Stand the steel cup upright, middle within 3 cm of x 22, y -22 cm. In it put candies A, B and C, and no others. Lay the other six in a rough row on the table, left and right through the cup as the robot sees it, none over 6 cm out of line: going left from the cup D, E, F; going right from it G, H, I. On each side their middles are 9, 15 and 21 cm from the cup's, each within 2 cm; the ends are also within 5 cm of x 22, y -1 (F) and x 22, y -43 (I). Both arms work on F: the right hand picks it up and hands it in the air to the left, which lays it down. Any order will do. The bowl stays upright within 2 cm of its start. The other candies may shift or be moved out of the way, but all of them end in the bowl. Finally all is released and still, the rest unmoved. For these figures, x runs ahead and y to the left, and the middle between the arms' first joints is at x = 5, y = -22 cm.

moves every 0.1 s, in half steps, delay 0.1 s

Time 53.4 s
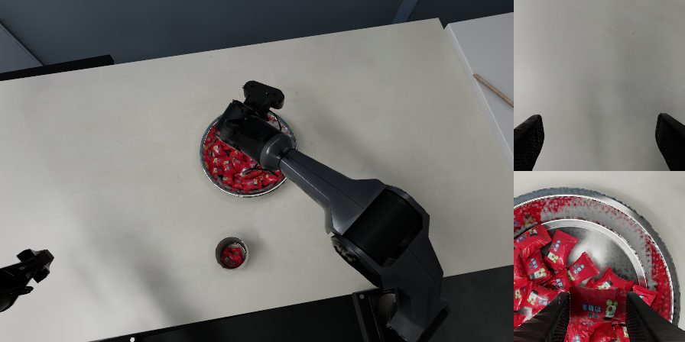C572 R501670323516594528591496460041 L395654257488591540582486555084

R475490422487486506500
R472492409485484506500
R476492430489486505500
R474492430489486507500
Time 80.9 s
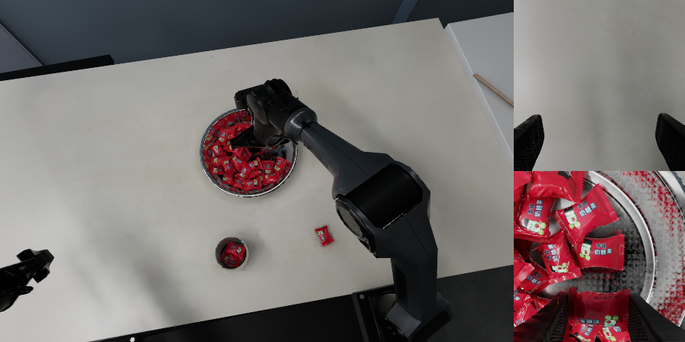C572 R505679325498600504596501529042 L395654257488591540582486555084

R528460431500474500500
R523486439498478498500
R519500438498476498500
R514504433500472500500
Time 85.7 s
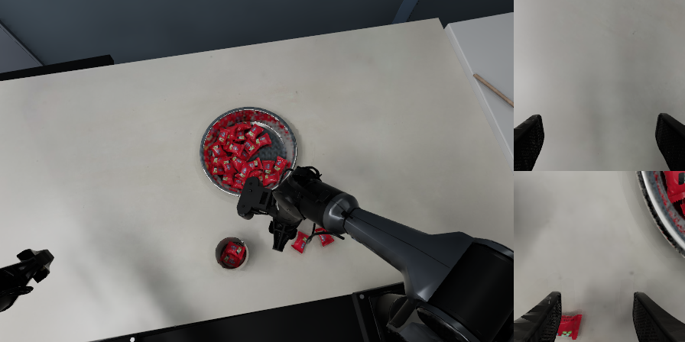C572 R513680284500600501530499595052 L395654257488591540582486555084

R475490563500470498500
R472490567500470498500
R470490570500468498500
R475490563500470498500
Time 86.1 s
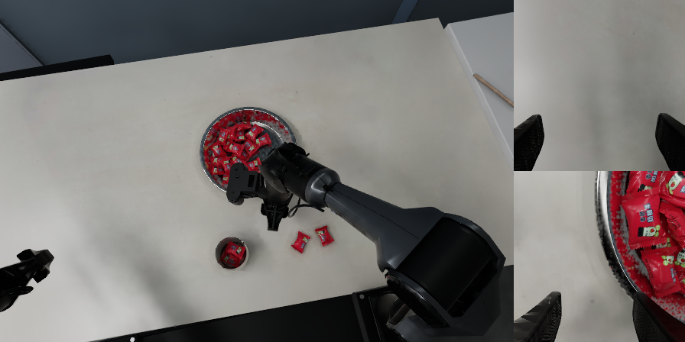C572 R508680294499600501513499599052 L395654257488591540582486555084

R475488565500470498500
R477490563500470498500
R477488561500472498500
R488490543500482498500
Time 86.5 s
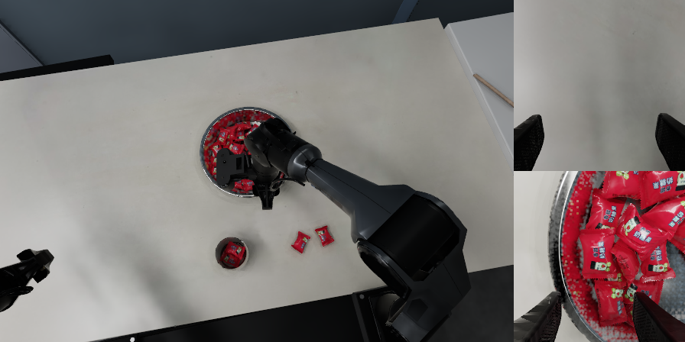C572 R502680305499600501496499600052 L395654257488591540582486555084

R491490535500486498500
R492490531500486498500
R491490533500486498500
R494490529500488498500
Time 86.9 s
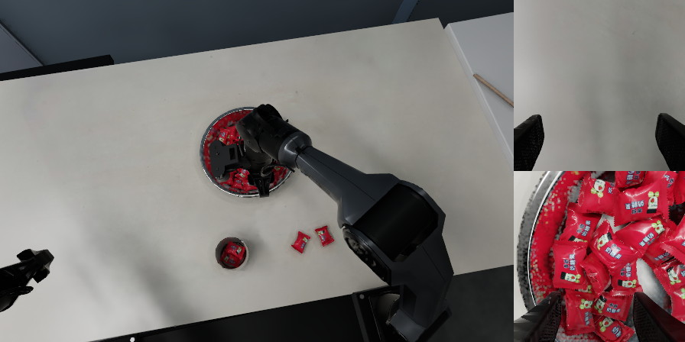C572 R499679311499600502487498599052 L395654257488591540582486555084

R499492524500490498500
R499492522500492498500
R499490520500492498500
R499490520500494498500
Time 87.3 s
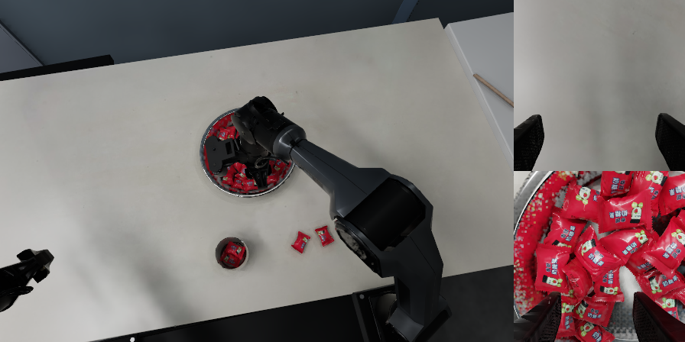C572 R497679314499600502481498598052 L395654257488591540582486555084

R501490520500494498500
R504490517
R507492511
R507492507
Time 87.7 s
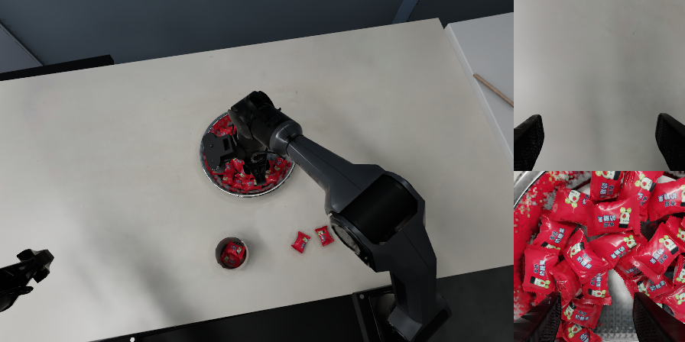C572 R496679316499600502478498598052 L395654257488591540582486555084

R507492505
R507490505
R507490505
R505492505
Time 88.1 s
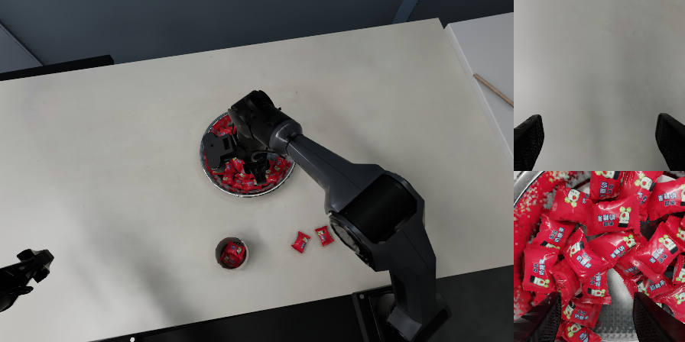C572 R496679316499600501478499598052 L395654257488591540582486555084

R503494505
R502496502
hold
hold
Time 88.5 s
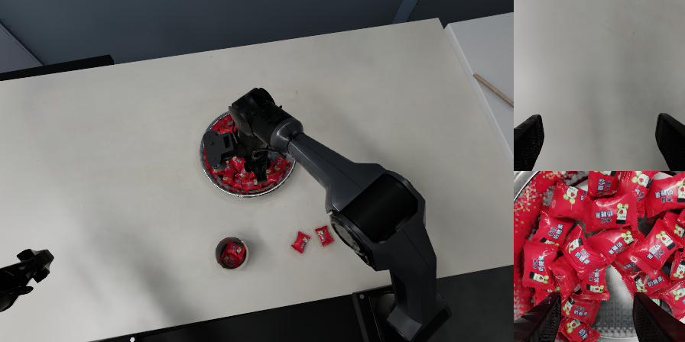C572 R497678317499600501478499598052 L395654257488591540582486555084

hold
R502518502498500498477
R503532505496500497477
R503540505496502497488
R501540504
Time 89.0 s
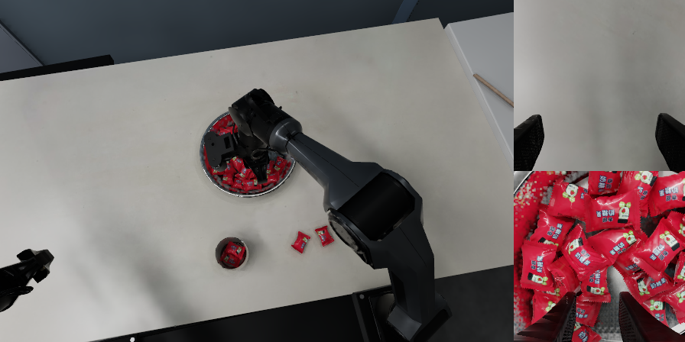C572 R497680317500600500478500598031 L395654257488591540582486555084

R497534504
R497532504
R498530502
R498530500
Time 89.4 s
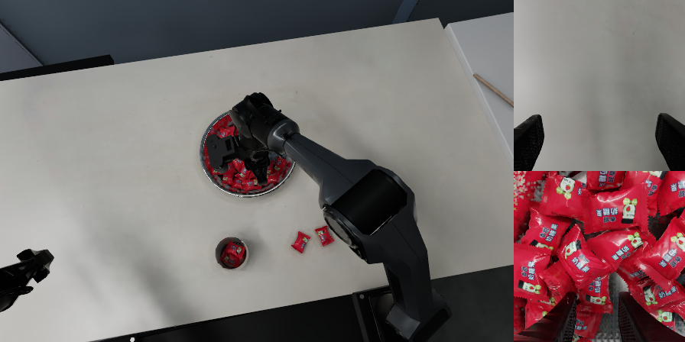C572 R497685317501600499479502598031 L395654257488591540582486555084

R498528500
R498528500
R498524498
R498520498
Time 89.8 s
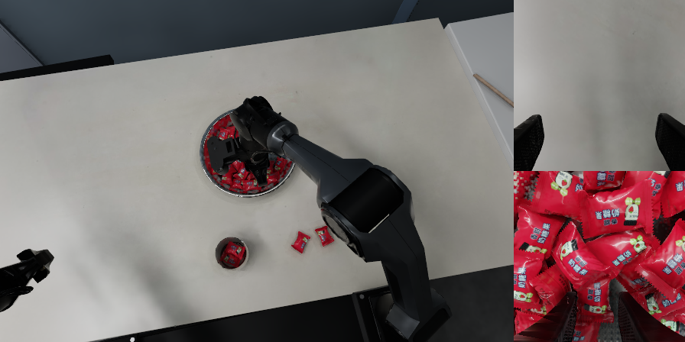C572 R497688317501600499479501598031 L395654257488591540582486555084

R498514498
R498512498
R498510498
R498510498
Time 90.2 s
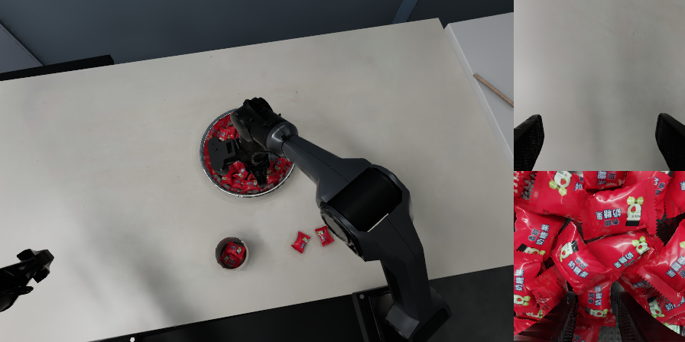C572 R498689317501600499479501598030 L395654257488591540582486555084

R498508498
R498506500
R498504500
hold
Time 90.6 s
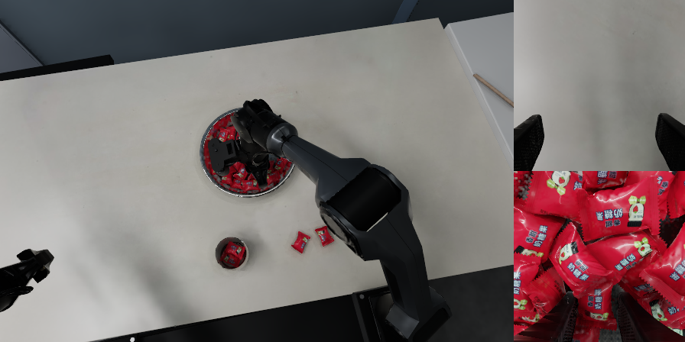C572 R498690317501600499479501598030 L395654257488591540582486555084

hold
hold
hold
R500500500500500500495
R500500500500500500495
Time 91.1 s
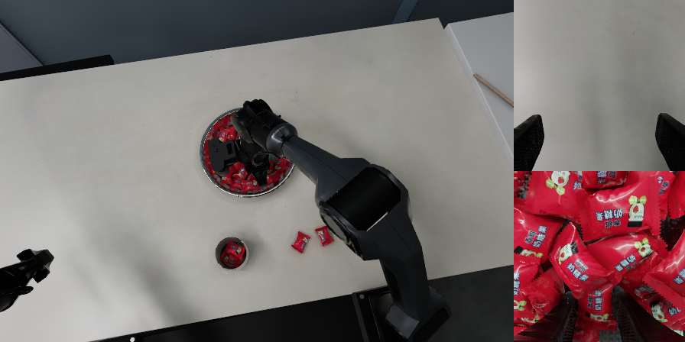C572 R498690317501600499479501598030 L395654257488591540582486555084

R500500500500500500492
R500500500500500500492
R500500500500500500492
R500500500500500500495
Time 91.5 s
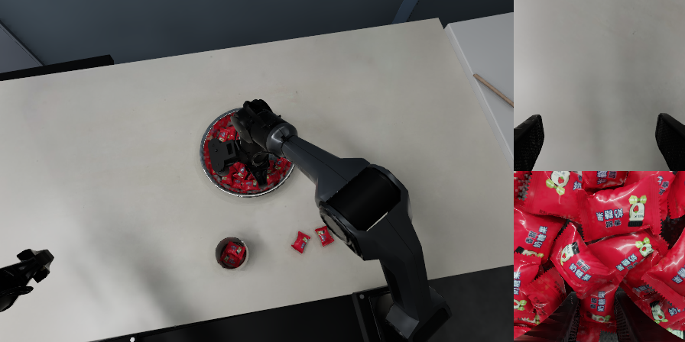C572 R498690317501600499479501598025 L395654257488591540582486555084

R500500500500500500506
R504460503504500503500
R507420505507500505500
R510394501511502508500
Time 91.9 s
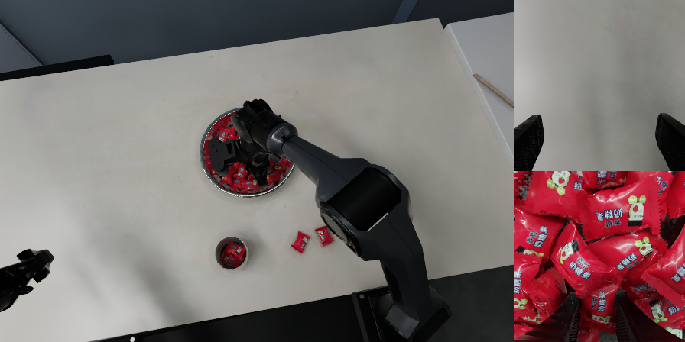C572 R497688317501600500479500598025 L395654257488591540582486555084

R515386494511504508500
R521424463505510505500
R526462433500516500500
R521486434498516498500
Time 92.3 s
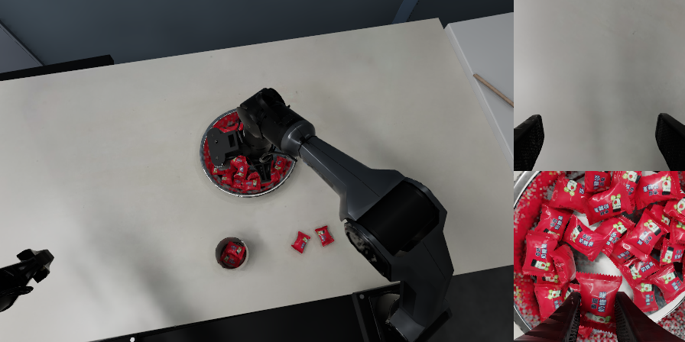C572 R499673315496600505482494598025 L395654257488591540582486555084

R514500431498516498500
R510504433500516500500
R513506425500518500500
R513508421500520500500
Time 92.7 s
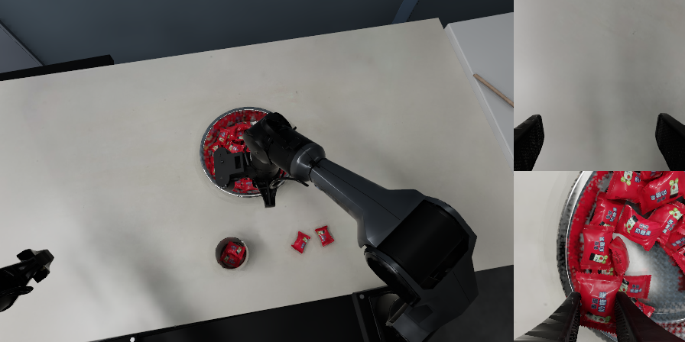C572 R502674302499600502491498600025 L395654257488591540582486555084

R513508421500520500500
R513510423500520500500
R513510423500520500500
R513510421500520500500
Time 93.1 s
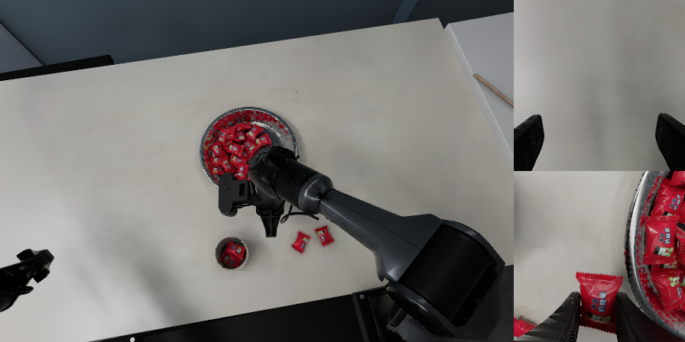C572 R505677288500600501502499600025 L395654257488591540582486555084

R511510421500520500500
R511516425500520500500
R509520435500518500500
R508520445500516500500
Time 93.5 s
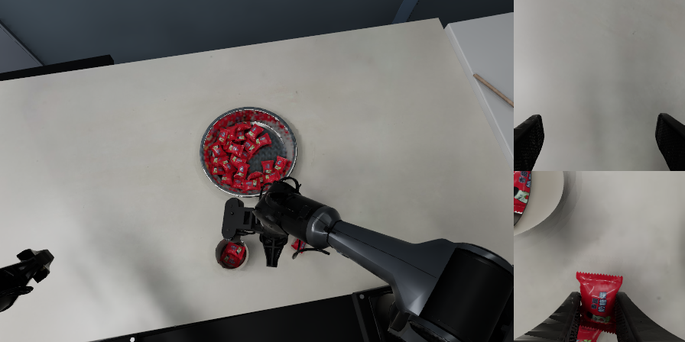C572 R508680274502600499513501599025 L395654257488591540582486555084

R505512464502510502500
R501516480502506502500
R497520492
R497524495
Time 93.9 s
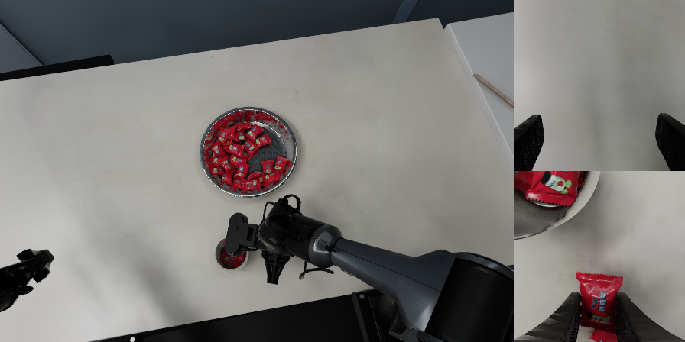C572 R509684268502600499518500598025 L395654257488591540582486555084

R499524496
R499522496
R499520496
R498520498500502500500
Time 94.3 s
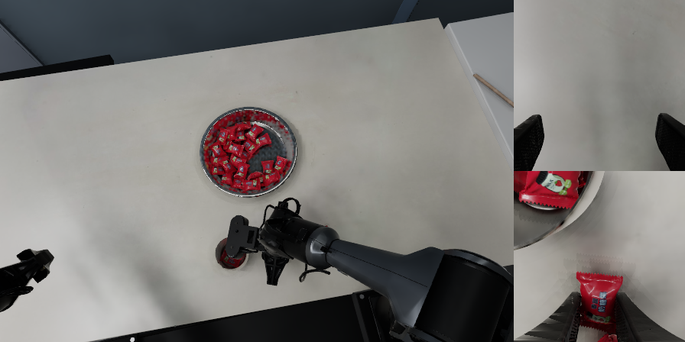C572 R509687267502600500518500598025 L395654257488591540582486555084

R501520496
R501516496
R500510498
R498504498
